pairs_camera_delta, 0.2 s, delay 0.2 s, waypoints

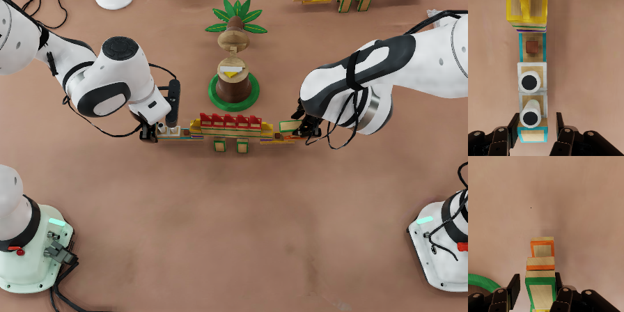R 167 -84 1064, -37 34 87, -1 93 -37, 46. L -222 -66 1109, 2 44 90, -2 90 -44, 46. Camera 1048, -2 -40 -92

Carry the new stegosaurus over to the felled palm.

R: position x=+17 y=-19 z=-56 rotation rx=-0.4 ry=-0.6 rz=+0.3 grip=-1 | L: position x=+50 y=-36 z=-54 rotation rx=+2.5 ry=-0.9 rz=+1.5 grip=+1
